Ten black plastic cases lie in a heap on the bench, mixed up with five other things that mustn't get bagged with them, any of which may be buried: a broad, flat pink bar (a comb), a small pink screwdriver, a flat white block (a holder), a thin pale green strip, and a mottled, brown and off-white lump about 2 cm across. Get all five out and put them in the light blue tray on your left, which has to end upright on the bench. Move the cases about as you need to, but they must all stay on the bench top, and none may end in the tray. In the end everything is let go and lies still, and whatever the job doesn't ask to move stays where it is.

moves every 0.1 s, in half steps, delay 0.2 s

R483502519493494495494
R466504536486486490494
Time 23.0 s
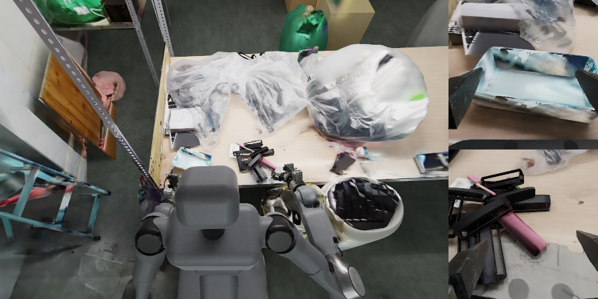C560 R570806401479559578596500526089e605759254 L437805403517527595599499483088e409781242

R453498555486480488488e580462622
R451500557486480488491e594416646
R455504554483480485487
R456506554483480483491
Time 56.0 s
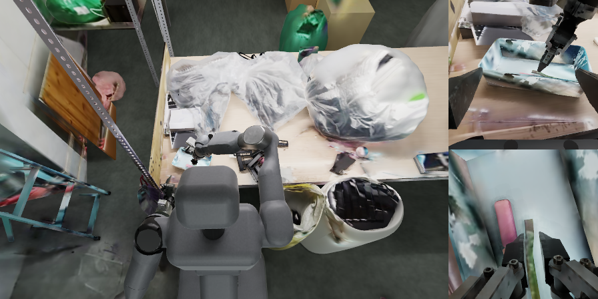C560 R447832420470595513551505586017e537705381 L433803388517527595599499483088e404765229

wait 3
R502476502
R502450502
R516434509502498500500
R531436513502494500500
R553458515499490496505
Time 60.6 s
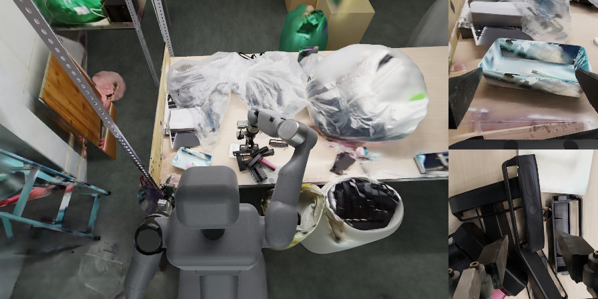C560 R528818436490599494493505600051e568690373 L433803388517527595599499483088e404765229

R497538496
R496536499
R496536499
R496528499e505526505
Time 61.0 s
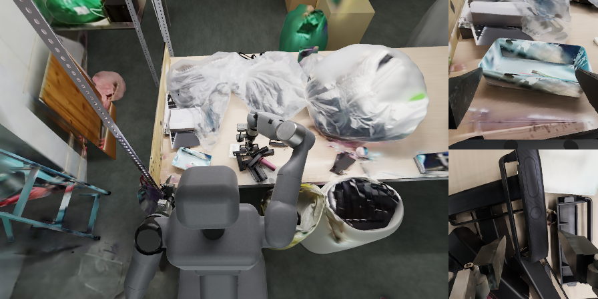C560 R528825435490599494493505600056e567694375 L433803388517527595599499483088e404765229

R498520500e509522503
R496510501500500502460
R498502502500500500460
R498500502500500500460
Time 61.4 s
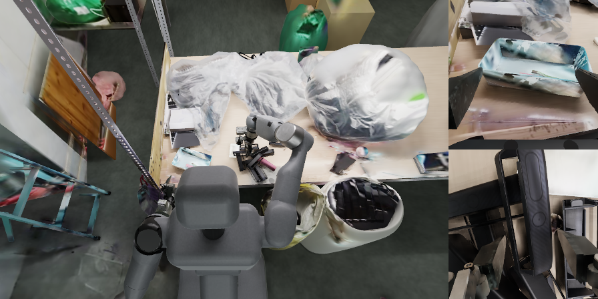C560 R527830435490599494493506600051e568698376 L433803388517527595599499483088e404765229

R498500502500500500462
R500500500500500500462
R500498500500500500461
R500480500
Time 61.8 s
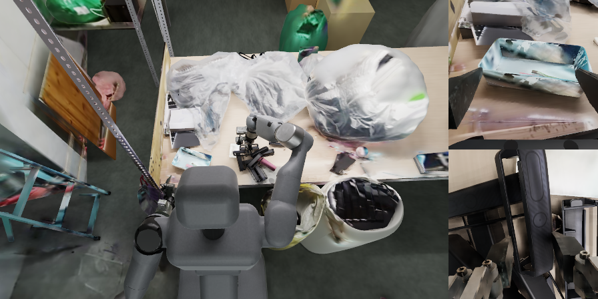C560 R528830435490599494493505600040e568698376 L433803388517527595599499483088e404765229

R500462500
R500446502
R498440502
R498460502
R498482502e511496494
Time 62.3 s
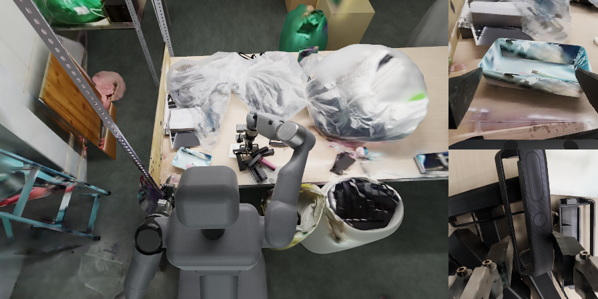C560 R528823435490599493493506600040e569694374 L433803388517527595599499483088e404765229

Re512504498
hold
hold
hold
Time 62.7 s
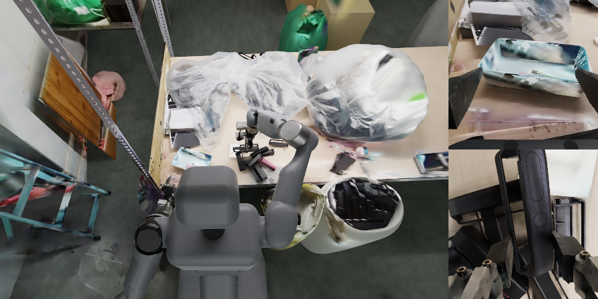C560 R527819435490599494493505600040e570692373 L433803388517527595599499483088e404765229

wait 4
R485500486502514498490
R471498472501528496490
R459494460500532498490
R459492462502534498490
R459492462501534496490
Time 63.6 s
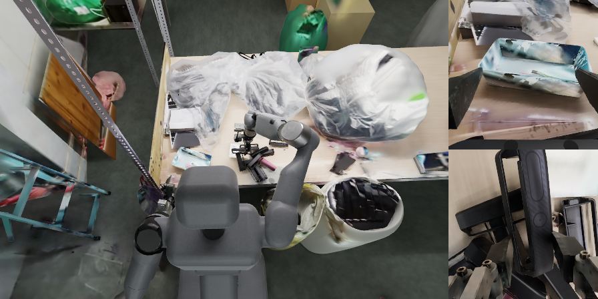C560 R524820431491600495507505600040e571691373 L433803388517527595599499483088e404765229

R456492459499534496490e486476498
R455494461502534498490e447446501
R468498465503532493490
R476500466503530491490
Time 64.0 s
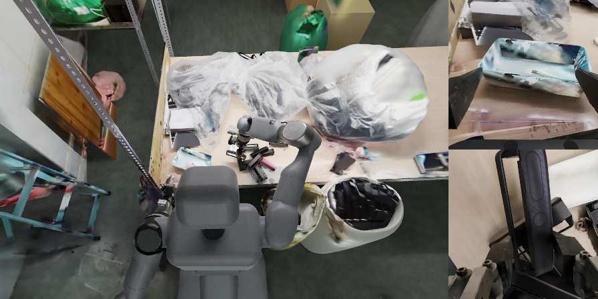C560 R515819423491600497535506594040e570688372 L433803388517527595599499483088e404765229

R474504464501532492490e429454498
R471506462501534492490e433464499
R472506466503534491490
R472512468501532494490
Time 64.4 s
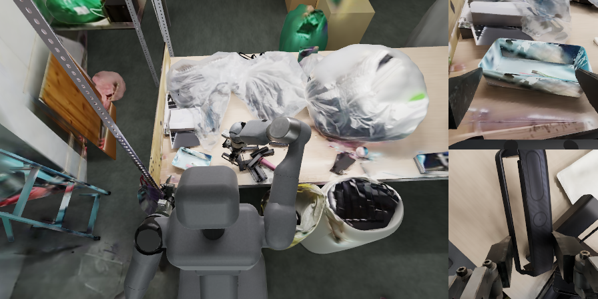C560 R508820415494600499558504582040e558679372 L433803388517527595599499483088e404765229

R471516471501532494490
R478528479501520496490
R485536482500506498490
R492534487500504500490
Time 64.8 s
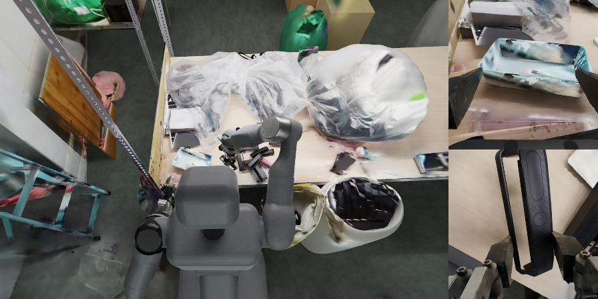C560 R503823410499600501576500565040e551677373 L433803388517527595599499483088e404765229

R495520497
R500516500e514524508
R500518502e518528509
R498518500
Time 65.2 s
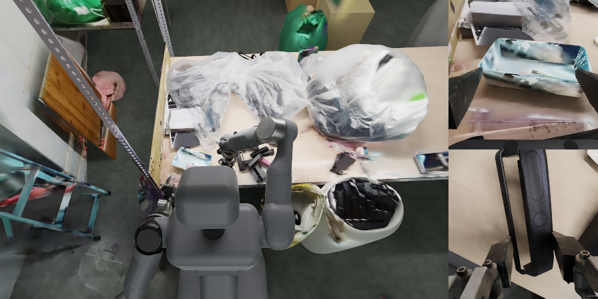C560 R501828407499600501577500563040e548681374 L433803388517527595599499483088e404765229

R499516504
R499514506
R499514506
R501514504
